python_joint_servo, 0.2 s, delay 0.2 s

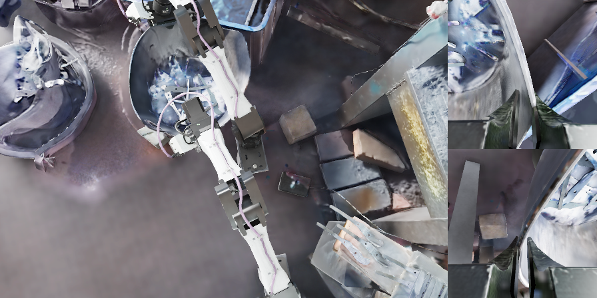R joints 105 153 120 -47 -1 -95, -108 301 357, -6 17 -98, -33 92 18, 9. L joints 110 153 129 -66 -18 -84, -192 692 387, -29 -11 -95, -24 97 -3, 13. Camera -121 0 1571, 3 19 -98, 98 -18 0
right.servo_j([1.834, 2.674, 2.102, -0.813, -0.010, -1.654])
right.gripper.move(0.009)
left.servo_j([1.922, 2.672, 2.253, -1.147, -0.317, -1.458])
left.gripper.move(0.013)

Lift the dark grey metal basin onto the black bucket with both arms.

right.servo_j([1.838, 2.668, 2.095, -0.798, 0.022, -1.650])
right.gripper.move(0.000)
left.servo_j([1.925, 2.674, 2.261, -1.137, -0.367, -1.467])
left.gripper.move(0.000)
